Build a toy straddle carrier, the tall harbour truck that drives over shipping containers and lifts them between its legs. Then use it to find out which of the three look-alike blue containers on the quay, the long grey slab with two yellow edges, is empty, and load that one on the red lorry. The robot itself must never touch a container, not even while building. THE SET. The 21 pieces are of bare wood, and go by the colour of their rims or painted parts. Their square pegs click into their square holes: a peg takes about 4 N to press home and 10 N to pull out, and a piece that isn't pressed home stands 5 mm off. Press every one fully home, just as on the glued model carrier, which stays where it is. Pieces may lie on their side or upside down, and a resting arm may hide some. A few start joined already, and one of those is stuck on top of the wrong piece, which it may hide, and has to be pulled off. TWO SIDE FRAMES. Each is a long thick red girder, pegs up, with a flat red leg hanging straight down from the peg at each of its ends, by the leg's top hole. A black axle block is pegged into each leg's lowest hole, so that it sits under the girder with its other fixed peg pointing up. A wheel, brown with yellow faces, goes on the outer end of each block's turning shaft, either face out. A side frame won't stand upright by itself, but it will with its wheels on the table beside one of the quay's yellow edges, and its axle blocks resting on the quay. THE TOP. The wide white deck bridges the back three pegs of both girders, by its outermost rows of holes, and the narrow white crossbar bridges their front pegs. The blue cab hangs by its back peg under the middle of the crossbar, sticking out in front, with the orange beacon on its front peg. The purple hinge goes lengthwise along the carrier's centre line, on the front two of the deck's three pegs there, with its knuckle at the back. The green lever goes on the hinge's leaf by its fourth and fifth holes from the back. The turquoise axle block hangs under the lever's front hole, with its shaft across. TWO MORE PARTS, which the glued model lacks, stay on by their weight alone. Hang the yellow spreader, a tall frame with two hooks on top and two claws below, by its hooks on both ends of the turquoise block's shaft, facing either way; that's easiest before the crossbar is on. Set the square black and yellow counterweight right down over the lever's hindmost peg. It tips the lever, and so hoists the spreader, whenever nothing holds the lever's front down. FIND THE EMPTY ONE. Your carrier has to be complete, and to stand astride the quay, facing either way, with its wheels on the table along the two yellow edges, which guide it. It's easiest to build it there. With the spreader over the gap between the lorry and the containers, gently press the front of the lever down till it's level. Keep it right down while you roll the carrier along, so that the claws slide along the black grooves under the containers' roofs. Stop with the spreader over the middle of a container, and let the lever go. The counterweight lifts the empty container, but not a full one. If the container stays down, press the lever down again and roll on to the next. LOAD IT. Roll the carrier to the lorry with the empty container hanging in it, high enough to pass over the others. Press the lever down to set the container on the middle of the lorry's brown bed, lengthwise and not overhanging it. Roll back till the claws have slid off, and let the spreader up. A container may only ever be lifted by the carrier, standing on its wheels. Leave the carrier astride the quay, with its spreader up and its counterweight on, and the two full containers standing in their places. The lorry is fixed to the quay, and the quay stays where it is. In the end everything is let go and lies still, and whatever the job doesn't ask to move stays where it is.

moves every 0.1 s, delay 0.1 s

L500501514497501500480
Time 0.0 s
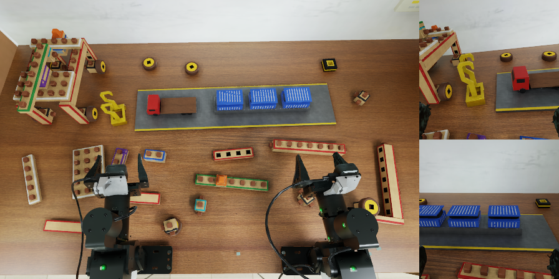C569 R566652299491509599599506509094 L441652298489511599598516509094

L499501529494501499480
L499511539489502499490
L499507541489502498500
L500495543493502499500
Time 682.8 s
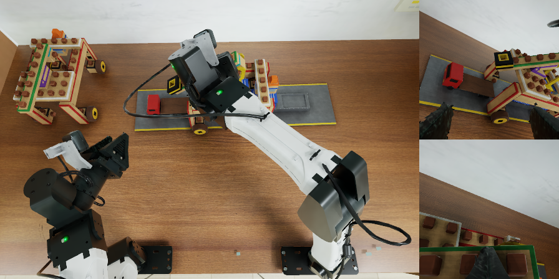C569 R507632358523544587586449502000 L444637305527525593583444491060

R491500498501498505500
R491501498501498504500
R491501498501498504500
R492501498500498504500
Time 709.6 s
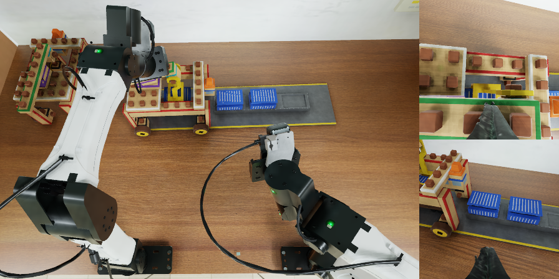C569 R528639306481542589598500521000 L465638356519580558597475504000

L489503499
L491503500
L492502499
L492502499
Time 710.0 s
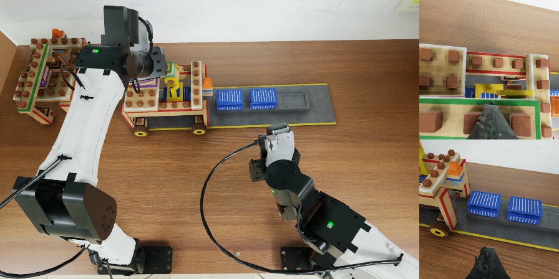C569 R528639306481542589598500521000 L464638356518580558597475503000

L492502500
L492502499
L492502500
L493502499
L497501500
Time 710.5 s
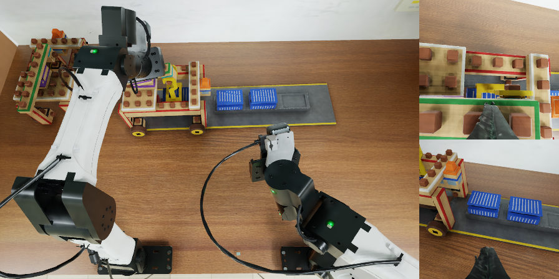C569 R528639306481542589598500521000 L463639356518580557597476504000

hold
L503498500
L504498500
L504498500
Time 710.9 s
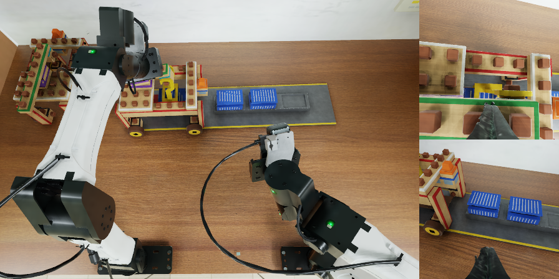C569 R528639306481542589598500521000 L461639356516580557597477505000

L504498500
L503499500
L502498500
L502498500
L502498500
hold
L503499500
L504499500
L506499500
L507499500
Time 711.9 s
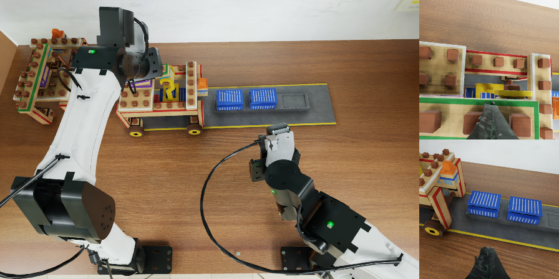C569 R528639306481542589598500521000 L461639356516580557597477505000

L507499500
L508498500
L508498500
L509498500
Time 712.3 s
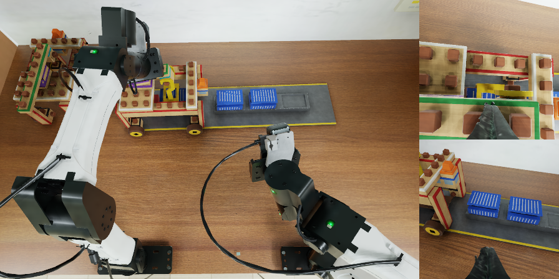C569 R528639306481542589598500521000 L461639356515581557598478505000

L508498500
L508498500500501497500
L508498500500501497500
L508498500500501497500
L508498500500501497500
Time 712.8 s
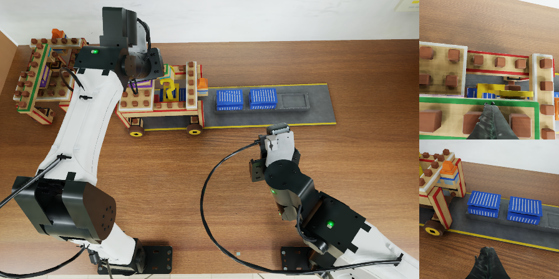C569 R528639306481542589598500521000 L462639356514581557598479506000

L507498500
L505498501
L503498501
L502498501
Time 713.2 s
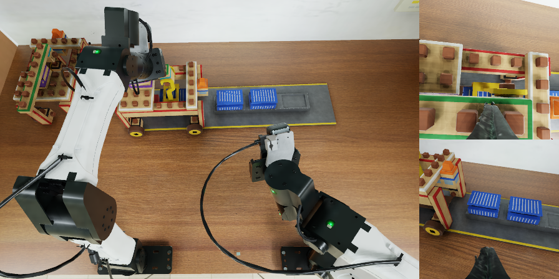C569 R528639306481542589598500521000 L463639356516581557597477505000

L501498502
L500498502
L500498502
L500498502
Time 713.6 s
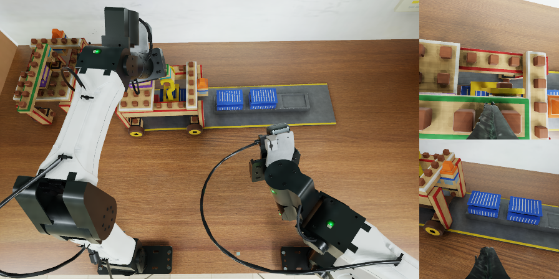C569 R528639306481542589598500521000 L463639356517581557597477505000

L500498501
L500498501
hold
L500498501
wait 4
L502499501
L503499501
L504499501
L504499501
L502499501
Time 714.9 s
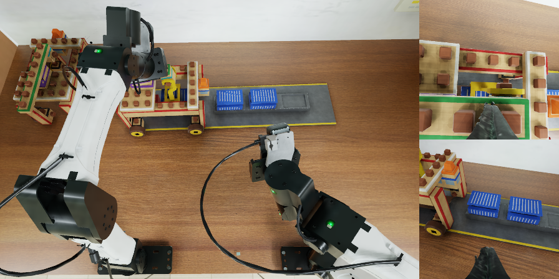C569 R528639306481542589598500521000 L465639356517581557597476504000

hold
L498501500
L497501500
L497501500
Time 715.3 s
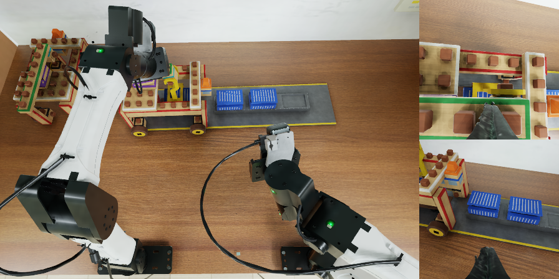C569 R528639306481542589598500521000 L466639356518580557597476504000

L497501500
L497501500
L497501500
L498501500
L498501500
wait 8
L500501500
L501501501
L502504501500500503500
L504507501500500506500
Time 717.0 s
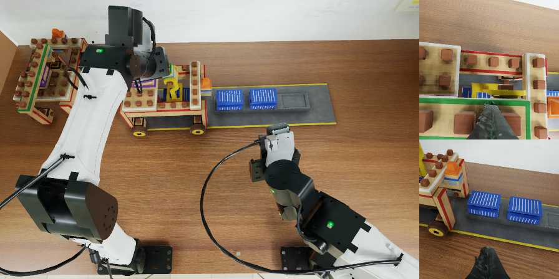C569 R528639306481542589598500521000 L465638356517580557597476504000

L505511500500500508500
L506515500499501509500
L506518499498501509500
L506519499498502509500
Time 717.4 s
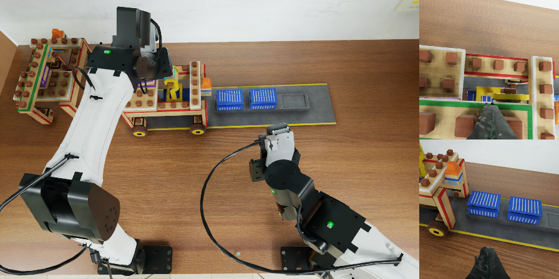C569 R528639306481542589598500521000 L466639357510580559598484506000

L506518498497502507500
L505517498497502506500
L504514498497502504500
L503512498497503503500
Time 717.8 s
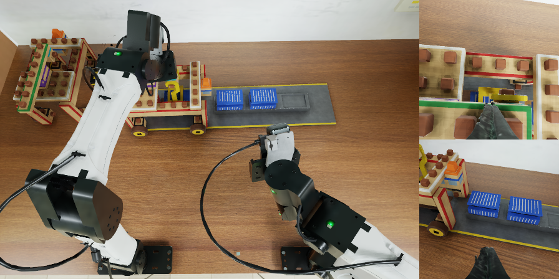C569 R528639306481542589598500521000 L467641357505581559599489507000

L503512497497503502500
L503511497497503502500
L503511497497503502500
L502511497497502501500
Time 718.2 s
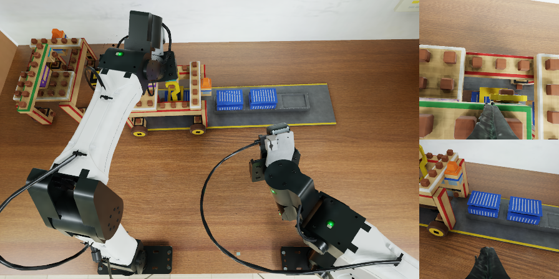C569 R528639306481542589598500521000 L467642357504581559599491506000

L502509498
L501506498
L500504498
L500502498
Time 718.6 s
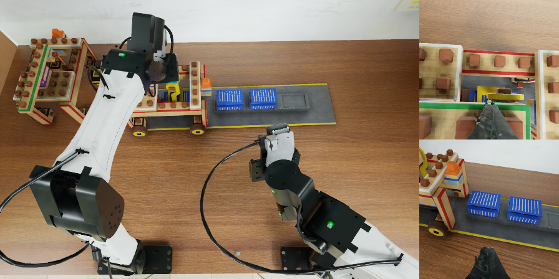C569 R528639306481542589598500521000 L468644357504582558600492505000

L500502498
L500501498
L499501498
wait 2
L502502498
L504503498499500499500
L507503498
L511503498
L517503499
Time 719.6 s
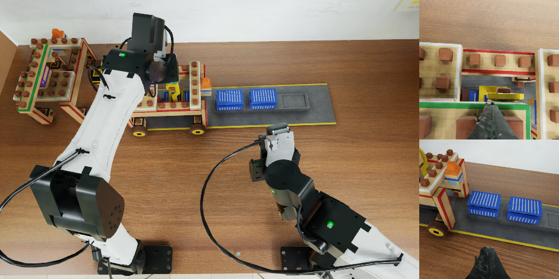C569 R528639306481542589598500521000 L468644357503582557600492505000

L523503500
L529502501
L533502502
L532502503
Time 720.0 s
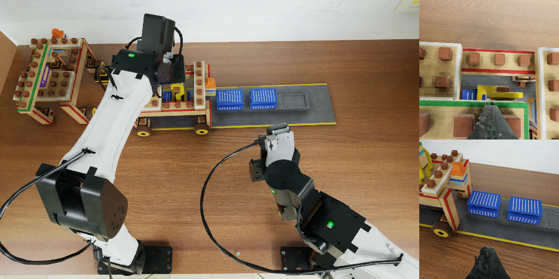C569 R528639306481542589598500521000 L474644356504582558600493503000

L529502503
L527502503
L526502504
L524503504
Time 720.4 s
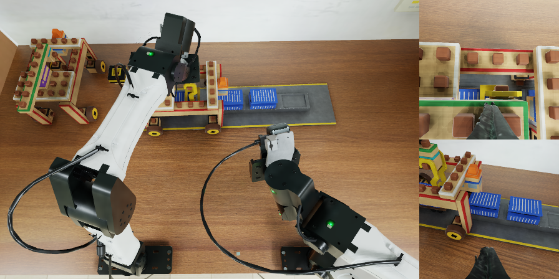C569 R528639306481542589598500521000 L481644357504582557600493503000

L524503504
L520503504
L517503504
L513503504
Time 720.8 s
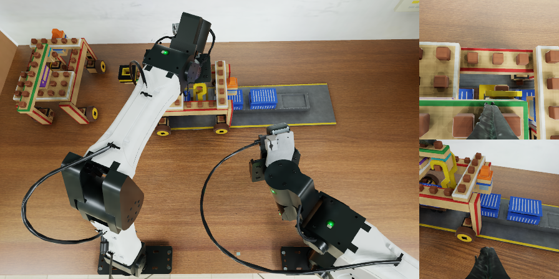C569 R528639306481542589598500521000 L488644357505582557600493502000

L510503504
L507503503
L506503504
L506503503
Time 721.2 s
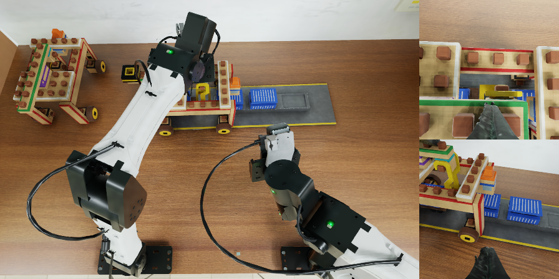C569 R528639306481542589598500521000 L489644357504582557600493503000

L506503503
L506503503
L505504502
L504504502
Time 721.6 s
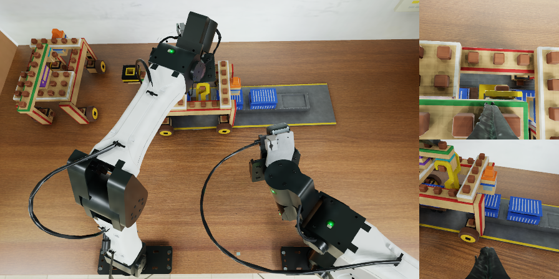C569 R528639306481542589598500521000 L490644357504582557600492504000

L501504502
L500504502
L500504502
L500503501
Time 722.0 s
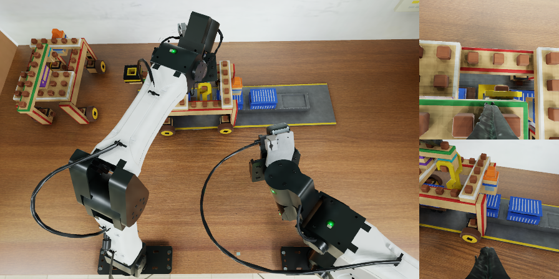C569 R528639306481542589598500521000 L491644357504582557600492505000

L500504501
L500504501
L500504501
L500504501
L500504501
L500504501
L498502501
L497500500500500498500
L497498500500500497500
L497496500500500495500
L496493499500501492500
L496490499500501490500
L493486498500501488500
L489482498501500488500
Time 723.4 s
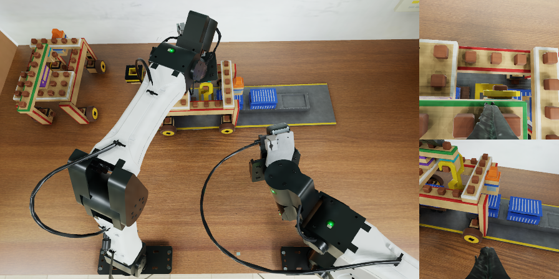C569 R528639306481542589598500521000 L492644357511583555599485504000

L487478498502500487500
L485474497503499487500
L483470497504499486500
L481466497505499486500
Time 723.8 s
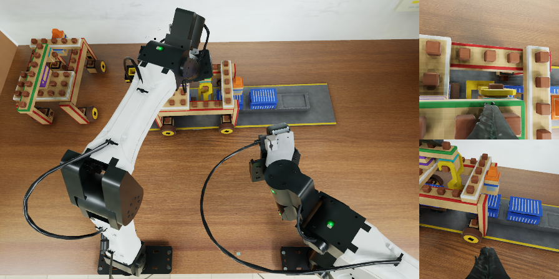C569 R528639306481542589598500521000 L491644357521582553596474504000

L480463497506498486500
L480460497508498487500
L480458497509498488500
L481457497509498489500
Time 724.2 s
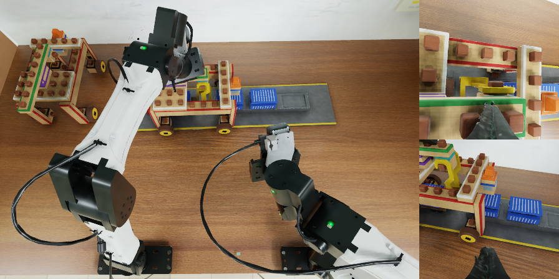C569 R528639306481542589598500521000 L488642357531580551592461506000

L483459498509499490500
L484461498509499491500
L486464497509499494500
L486465497509498496500
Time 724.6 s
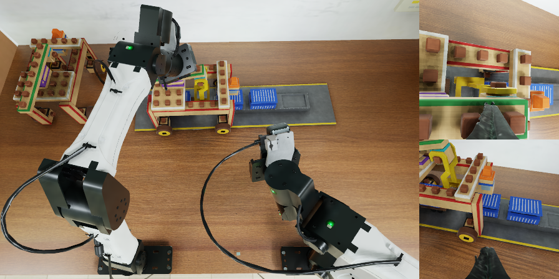C569 R528639306481542589598500521000 L486640357537577551588453506000

L487467498509498497500
L488467498509498498500
L488468498509498499500
L488468498509498499500
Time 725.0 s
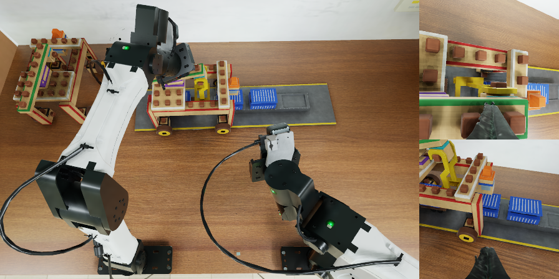C569 R528639306481542589598500521000 L485639357539577551587451506000

L488468498509498499500
L488468498509498499500
L489471498508498499500
L494477498507499500500
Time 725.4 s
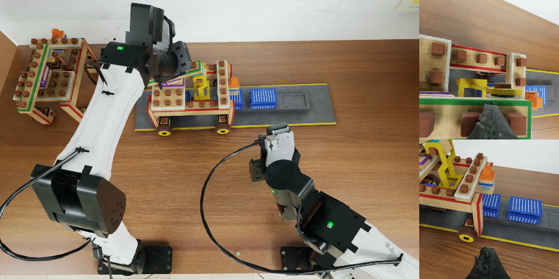C569 R528639306481542589598500521000 L483636357539574554587450506000

L499488498504500500500
L503496499
L503501499
L503500500
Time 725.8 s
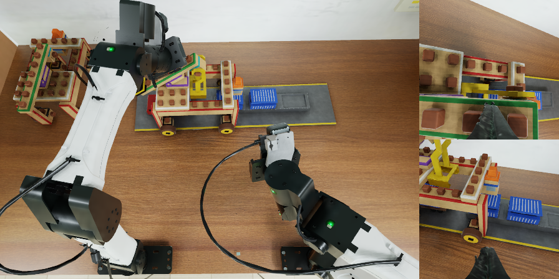C569 R528639306481542589598500521000 L481631357538572558586450505000

L503500500
L503499500
L503499500
hold
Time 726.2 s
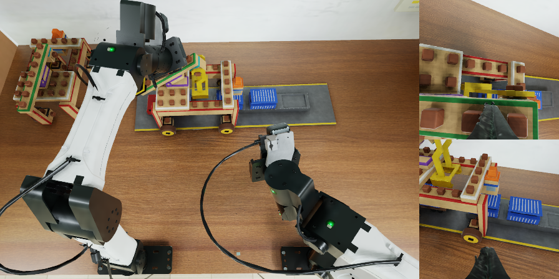C569 R528639306481542589598500521000 L481632356538572558586450505000

hold
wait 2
L497488502
L493477504
L489469492
